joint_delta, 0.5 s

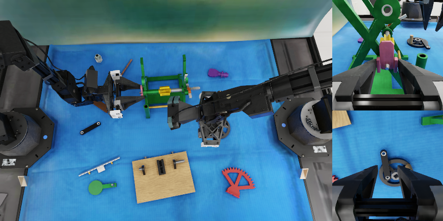R joints 2 5 27 -3 56 6, -3 -123 88, 6 3 -100, 100 -4 6, 29. L joints 31 28 58 28 -87 -3, 121 76 90, 5 -100 1, -100 -5 0, 30. Camera -207 3 771, 36 -1 -93, -3 -100 0

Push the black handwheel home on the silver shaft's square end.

R512512529501469450501 L500500500500500500493
